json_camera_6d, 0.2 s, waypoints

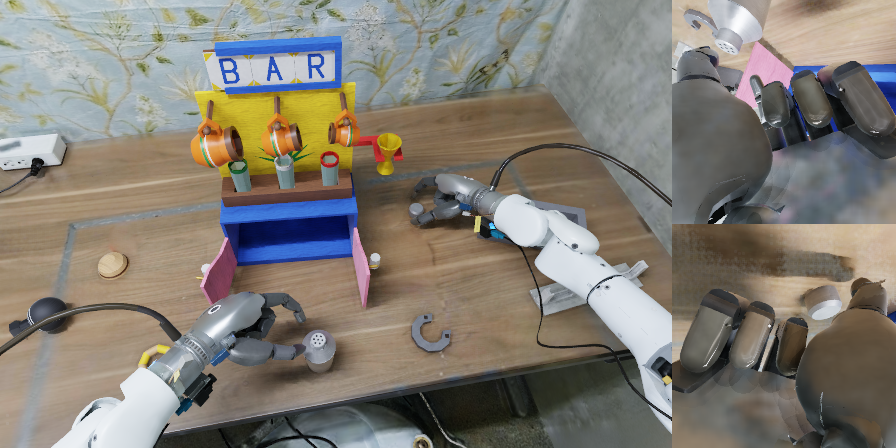R 186 -31 979, -50 49 72, -14 77 -62, 62, tips -61 -125 237, -61 -203 238, -22 -139 139, -2 -145 133, 13 -153 127. L -60 176 693, 71 42 57, -5 -77 64, 38, tips -54 146 218, -55 196 219, -21 150 135, -3 156 125, 14 163 110. Camera 793, 0 -58 -82
{"right": {"position": [0.186, -0.031, 0.979], "rotation": [0.855, 0.411, 0.316, -0.142, 0.772, -0.620], "gripper": 0.062, "thumb": [-0.061, -0.125, 0.237], "index": [-0.061, -0.203, 0.238], "middle": [-0.022, -0.139, 0.139], "ring": [-0.002, -0.145, 0.133], "little": [0.013, -0.153, 0.127]}, "left": {"position": [-0.060, 0.176, 0.693], "rotation": [-0.704, 0.482, 0.522, -0.053, -0.769, 0.638], "gripper": 0.038, "thumb": [-0.054, 0.146, 0.218], "index": [-0.055, 0.196, 0.219], "middle": [-0.021, 0.150, 0.135], "ring": [-0.003, 0.156, 0.125], "little": [0.014, 0.163, 0.110]}}

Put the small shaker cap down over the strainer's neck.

{"right": {"position": [0.186, -0.031, 0.978], "rotation": [0.852, 0.411, 0.325, -0.137, 0.774, -0.618], "gripper": 0.019, "thumb": [-0.053, -0.141, 0.235], "index": [-0.053, -0.183, 0.237], "middle": [-0.022, -0.139, 0.139], "ring": [-0.002, -0.145, 0.134], "little": [0.013, -0.153, 0.127]}, "left": {"position": [-0.059, 0.177, 0.694], "rotation": [-0.708, 0.486, 0.513, -0.052, -0.760, 0.648], "gripper": 0.040, "thumb": [-0.054, 0.148, 0.218], "index": [-0.054, 0.195, 0.219], "middle": [-0.021, 0.150, 0.135], "ring": [-0.003, 0.156, 0.126], "little": [0.014, 0.163, 0.110]}}
